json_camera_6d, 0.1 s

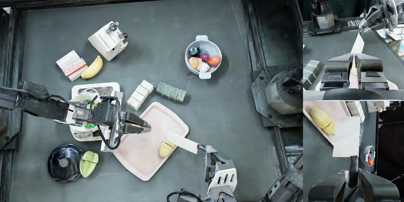R 151 133 661, -19 -65 74, -3 -75 -67, 15. L -11 70 651, 95 21 22, -14 95 -28, 0. Camera 798, -1 -29 -96
{"right": {"position": [0.151, 0.133, 0.661], "rotation": [-0.981, 0.152, -0.120, -0.034, -0.745, -0.666], "gripper": 0.015}, "left": {"position": [-0.011, 0.070, 0.651], "rotation": [0.270, -0.231, -0.935, -0.144, 0.950, -0.276], "gripper": 0.000}}

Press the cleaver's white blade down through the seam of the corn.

{"right": {"position": [0.136, 0.141, 0.654], "rotation": [-0.986, 0.158, -0.059, -0.063, -0.667, -0.742], "gripper": 0.000}, "left": {"position": [-0.006, 0.088, 0.662], "rotation": [0.335, -0.201, -0.920, -0.183, 0.944, -0.273], "gripper": 0.000}}
